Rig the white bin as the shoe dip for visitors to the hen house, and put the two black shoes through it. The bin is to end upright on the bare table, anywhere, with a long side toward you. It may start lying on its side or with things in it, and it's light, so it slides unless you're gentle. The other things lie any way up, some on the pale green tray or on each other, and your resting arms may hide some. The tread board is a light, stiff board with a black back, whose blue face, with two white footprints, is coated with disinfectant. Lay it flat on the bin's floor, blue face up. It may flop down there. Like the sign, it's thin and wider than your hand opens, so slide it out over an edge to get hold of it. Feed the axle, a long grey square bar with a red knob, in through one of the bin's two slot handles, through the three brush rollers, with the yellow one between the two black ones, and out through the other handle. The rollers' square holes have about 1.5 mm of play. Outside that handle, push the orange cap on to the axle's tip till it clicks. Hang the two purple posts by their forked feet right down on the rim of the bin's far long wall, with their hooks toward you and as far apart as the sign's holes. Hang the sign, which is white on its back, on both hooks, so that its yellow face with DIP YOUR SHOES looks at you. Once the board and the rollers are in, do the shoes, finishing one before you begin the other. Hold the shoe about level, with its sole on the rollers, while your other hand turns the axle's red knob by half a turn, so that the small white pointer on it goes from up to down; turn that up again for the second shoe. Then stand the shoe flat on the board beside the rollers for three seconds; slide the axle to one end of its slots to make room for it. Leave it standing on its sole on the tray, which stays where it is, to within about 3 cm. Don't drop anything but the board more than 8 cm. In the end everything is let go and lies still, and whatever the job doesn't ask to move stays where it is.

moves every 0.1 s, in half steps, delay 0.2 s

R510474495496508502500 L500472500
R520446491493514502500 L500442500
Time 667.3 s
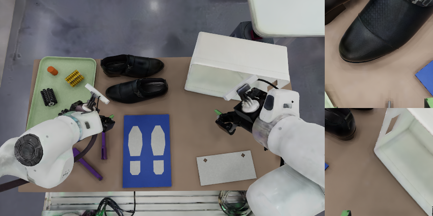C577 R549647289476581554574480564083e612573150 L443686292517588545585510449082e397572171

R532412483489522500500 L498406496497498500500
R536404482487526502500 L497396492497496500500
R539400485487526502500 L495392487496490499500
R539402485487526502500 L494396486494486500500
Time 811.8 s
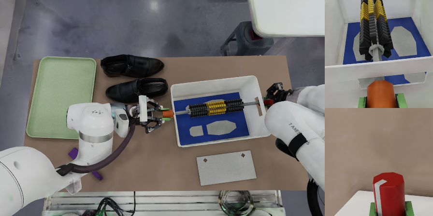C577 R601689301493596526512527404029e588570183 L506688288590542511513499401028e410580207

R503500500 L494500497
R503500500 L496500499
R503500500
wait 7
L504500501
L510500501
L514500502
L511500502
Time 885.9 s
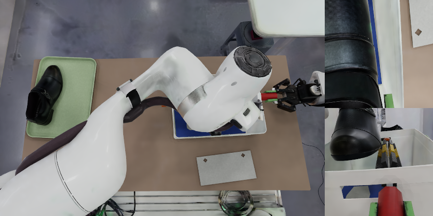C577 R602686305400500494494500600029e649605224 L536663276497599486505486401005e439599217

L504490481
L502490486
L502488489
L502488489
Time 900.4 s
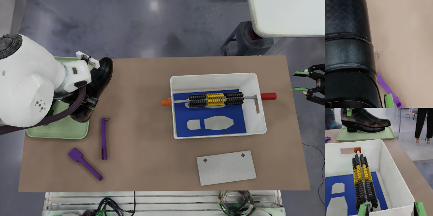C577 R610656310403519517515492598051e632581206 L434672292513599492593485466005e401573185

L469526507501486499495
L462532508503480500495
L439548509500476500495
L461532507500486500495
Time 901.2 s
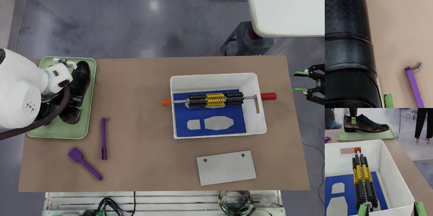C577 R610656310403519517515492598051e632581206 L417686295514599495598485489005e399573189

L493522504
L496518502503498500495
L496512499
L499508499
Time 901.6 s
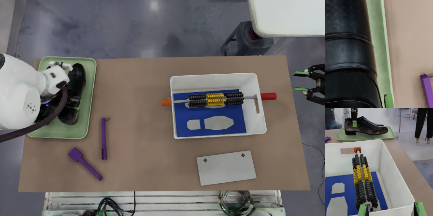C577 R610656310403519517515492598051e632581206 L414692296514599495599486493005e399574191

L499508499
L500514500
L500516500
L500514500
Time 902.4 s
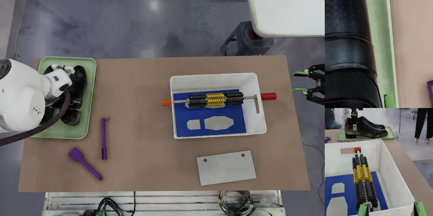C577 R610656310403519517515492598051e632581206 L414697296514599496599486493005e399574194

hold
hold
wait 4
L500500500500500500531
L500500500500500500531
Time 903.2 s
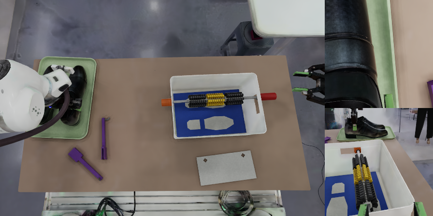C577 R610656310403519517515492598051e632581206 L414696296514599496599486493005e399574193

L500500500499500499529
L501502499497500500520
L500502500499500501511
hold
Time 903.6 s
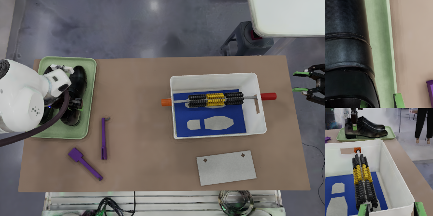C577 R610656310403519517515492598051e632581206 L414696296515599496599485493033e399574193

hold
hold
hold
hold
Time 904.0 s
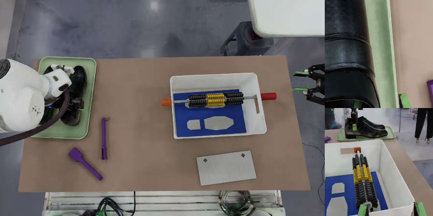C577 R610656310403519517515492598051e632581206 L414696296514599496599486493036e399574193

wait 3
L496472502
L493444502
L505430489487498502500
L519440477475496504500
L536478476465496505500
L542504476465496505500
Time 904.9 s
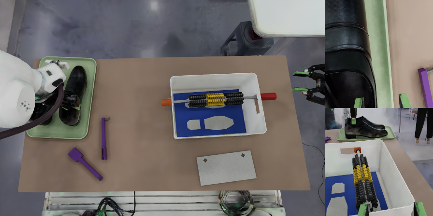C577 R610656310403519517515492598051e632581206 L415684293513598487599487496036e399574192

L543520472463496507500
L543516472466494507500
L544512473465494505500
L542514473468496505500
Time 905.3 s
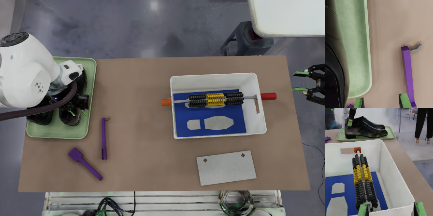C577 R610656310403519517515492598051e632581206 L424687287509592462600491503036e401578202

L528508485479498502500
L524504489484498502500
L521502484482496502500
L525508485482498502500
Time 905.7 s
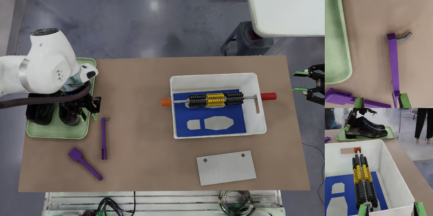C577 R610656310403519517515492598051e632581206 L430689283507585447600495507036e404583212

L524510492486498500500
L514500494492498500500
L508496494494498500500
L511500494493498502500
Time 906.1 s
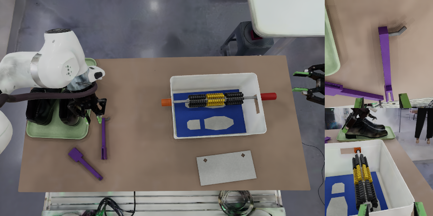C577 R610656310403519517515492598051e632581206 L434691281507579439600498508036e405585217

L515504492490498502500
L517506494490500499500
L514504494490500499500
L510500495
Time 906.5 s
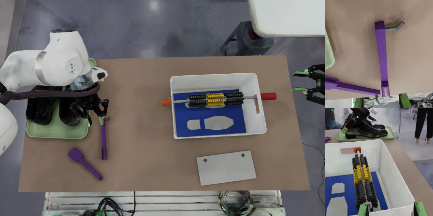C577 R610656310403519517515492598051e632581206 L436692279506575434600500509036e406587220

L506498500
L503496500
hold
hold
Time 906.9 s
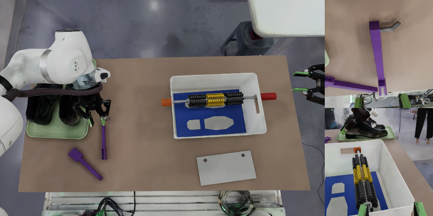C577 R610656310403519517515492598051e632581206 L437692279506573432600500509036e406589221

hold
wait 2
L504518479
L506538456500498500500
L508552447
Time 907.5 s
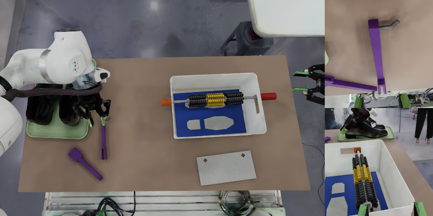C577 R610656310403519517515492598051e632581206 L437692277507573432600500509036e406588220

L506544459
L504526476
L504524484
L502526489
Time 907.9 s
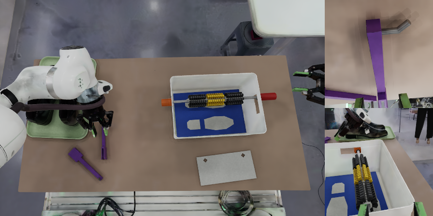C577 R610656310403519517515492598051e632581206 L438701268507573432599500510036e407586218

L504528490
L503518494
L501512499
L501512499
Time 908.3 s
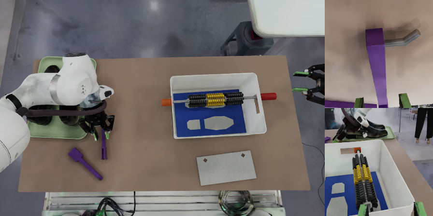C577 R610656310403519517515492598051e632581206 L438705266507573432599500510036e407586218

L501516499
L503518497
L503516497
L503516497
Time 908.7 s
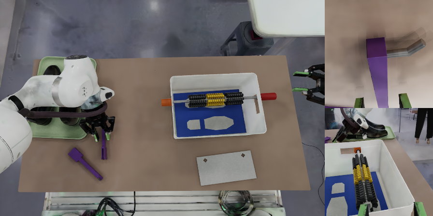C577 R610656310403519517515492598051e632581206 L438708265507573432599500510036e407587219

L503510500
L501504501
hold
hold
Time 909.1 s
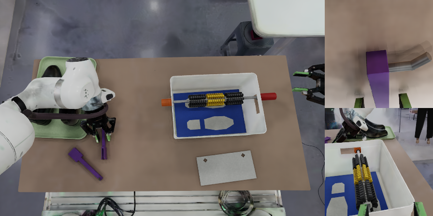C577 R610656310403519517515492598051e632581206 L438710265507573432599500510036e407587219

L501500501500500500464
L501500501500500500464
L501500501500500500467
L501500501500500500477
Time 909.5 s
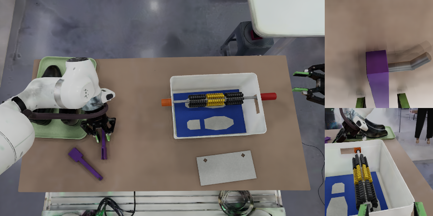C577 R610656310403519517515492598051e632581206 L438710265507573432599500510028e407587219

L501500501500500500486
L500500500500498500488
L500500500500498500488
L500502500500500500488
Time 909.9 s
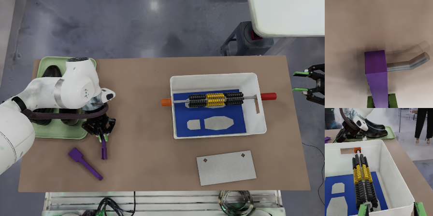C577 R610656310403519517515492598051e632581206 L438710265507573432599500511012e407587219

hold
hold
hold
hold
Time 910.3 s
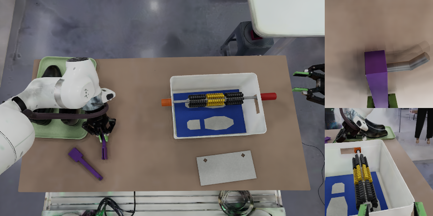C577 R610656310403519517515492598051e632581206 L439710265508573432599500511012e407587219

L499470501
L500440503503502500490
L521406509510508493490
L542400517517514485490
L560408521519518480490
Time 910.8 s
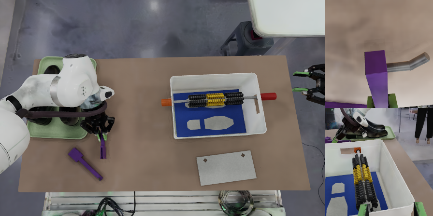C577 R610656310403519517515492598051e632581206 L440699267507575434600497508012e407584214

L560416524521520478490
L559418525523520478490
L559418525523520478490
L562418525523520478490
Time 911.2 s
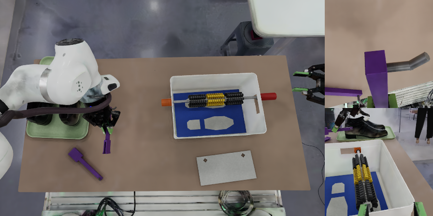C577 R610656310403519517515492598051e632581206 L452681272510584446598482492012e407579205

L560418527521522478490
L563418526522522480490
L562418525522520480490
L564428528522520477490
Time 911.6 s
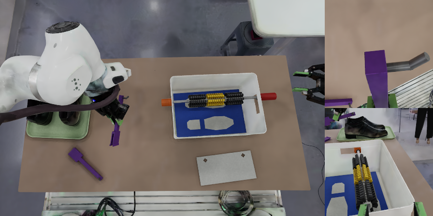C577 R610656310403519517515492598051e632581206 L465664279516590460591471472012e407576199

L567436528522520477490
L567456531519518480490
L566468526518516484490
L554480524514514485490
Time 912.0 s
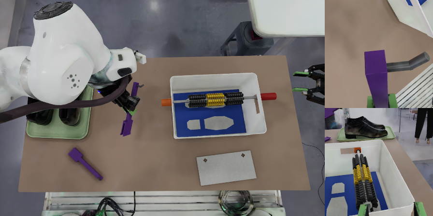C577 R610656310403519517515492598051e632581206 L476652284525592471582464456012e407576197

L556486525514514485490
L560488527515514484490
L564492528514514485490
L566496526514514485490
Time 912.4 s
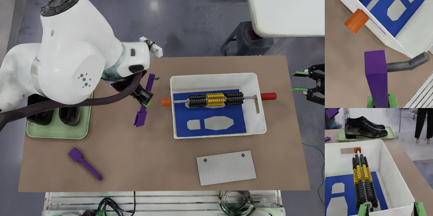C577 R610656310403519517515492598051e632581206 L488648290532592479573462443012e409577199

L565496531515514484490
L567498528515514484490
L566498526514514485490
L567496531514514485490
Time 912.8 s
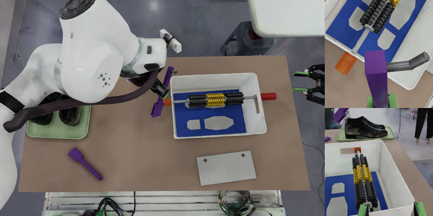C577 R610656310403519517515492598051e632581206 L503648297541590486561462430012e413580204

L567496531515514484490
L566496529517514485490
L567496528517514485490
L567496528514514485490
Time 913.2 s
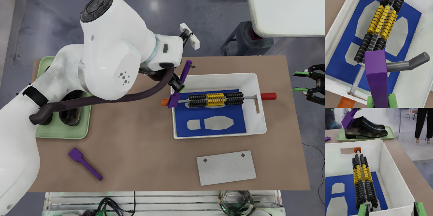C577 R610656310403519517515492598051e632581206 L517648303549587492549465420012e416583210

L566498529515514484490
L567496531515514484490
L567494528515514484490
L567496528514516485490
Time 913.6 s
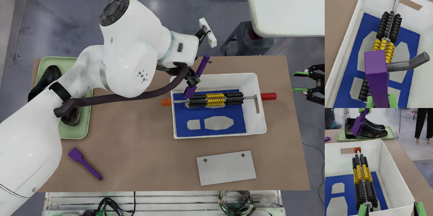C577 R610656310403519517515492598051e632581206 L530648310557582497537471412012e421588216

L567498531515514484490
L569494529515514484490
L569494529515514484490
L566494529514516485490
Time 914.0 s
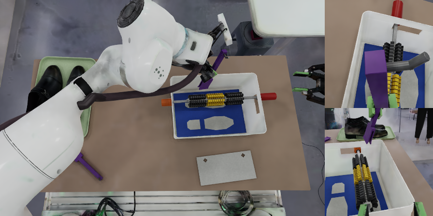C577 R610656310403519517515492598051e632581206 L544648316565576500525479406012e426596223

L566496532515514484490
L564494528514514485490
L556494522512512487490
L543494519510510490490
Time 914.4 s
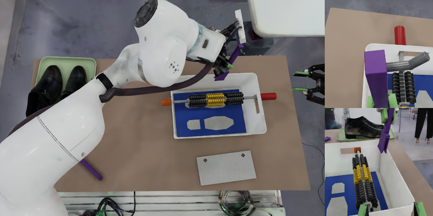C577 R610656310403519517515492598051e632581206 L557648322573568501513487402012e432607230

L533494515507508493490
L524494509504506496490
L517502505503504497490
L510510501
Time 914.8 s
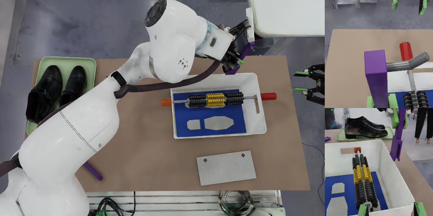C577 R610656310403519517515492598051e632581206 L564648326577564500507492401011e438616233

L507512501503502497490
L508508500
L508510500
L508508500501502499490
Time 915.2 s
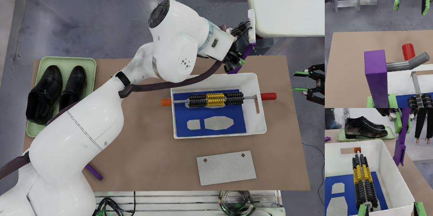C577 R610656310403519517515492598051e632581206 L566650326577564501506494400011e439619234

L507506501
L506502500
L503498500
L501494499
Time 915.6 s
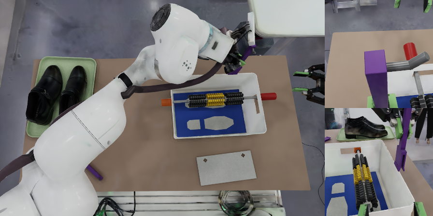C577 R610656310403519517515492598051e632581206 L567653327577563501505495400011e440621234

L503496497
L503496497
L503496497
hold
hold
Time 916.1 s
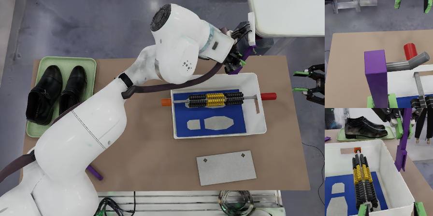C577 R610656310403519517515492598051e632581206 L567652327578563501505495400011e440621234

hold
L500508500501502499490
L500518503503502497490
L500524503
L500520500
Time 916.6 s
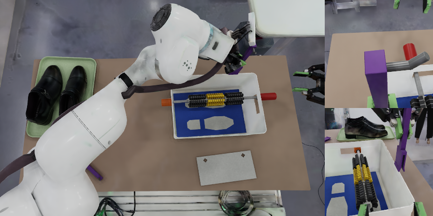C577 R610656310403519517515492598051e632581206 L567654327578563500504496400011e440621235

L501514496
L500514497
L499514499
L499514499
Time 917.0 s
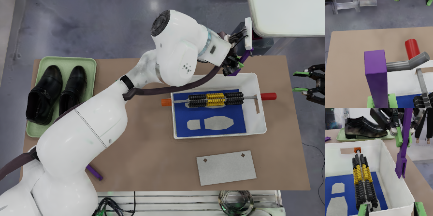C577 R610656310403519517515492598051e632581206 L567658327578562501504496400011e440621235

L500520497
L501526496
L501528496
L500522497
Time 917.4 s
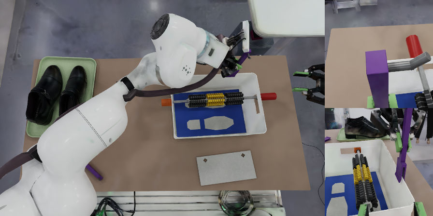C577 R610656310403519517515492598051e632581206 L567662327578563501504496400011e439621235

L500518497
L500510497
L501508499
L500510497
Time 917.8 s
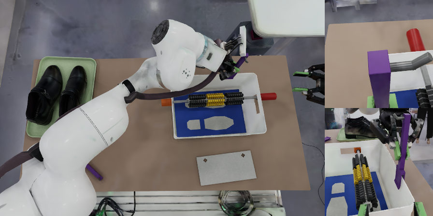C577 R610656310403519517515492598051e632581206 L567666326578562501504496400011e439622236

L500516497
L500516497
L501510499
L501506499
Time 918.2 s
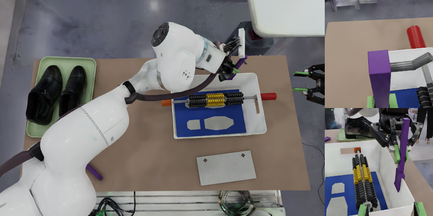C577 R610656310403519517515492598051e632581206 L567668326578562501504496400011e439622236

L501506499
L501506499
L501506499
L500506497
L500506497
L500506497
L499506499
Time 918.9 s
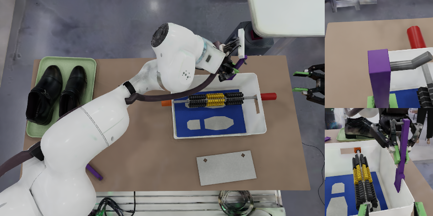C577 R610656310403519517515492598051e632581206 L567668326579562501504496400011e439622236

L499506499
L499506499
L499506499
L499506499
L499506499
L499504499500500500524
L499502499500500500524
L477478498501500501524
